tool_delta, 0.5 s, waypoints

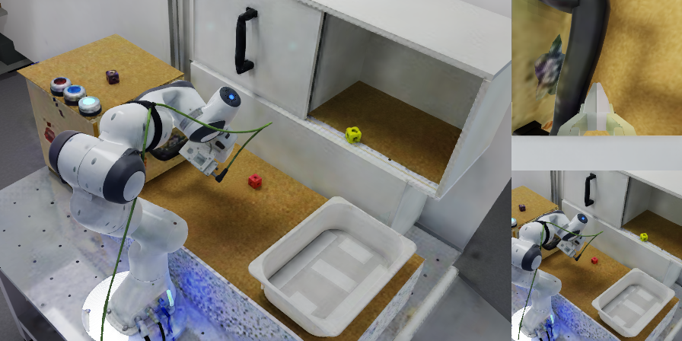R -145 1073 1315, -36 87 32, 81 47 -36, 0. Camera 1186, 4 65 76, 100 -6 0

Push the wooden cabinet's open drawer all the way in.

R520432536496503501500
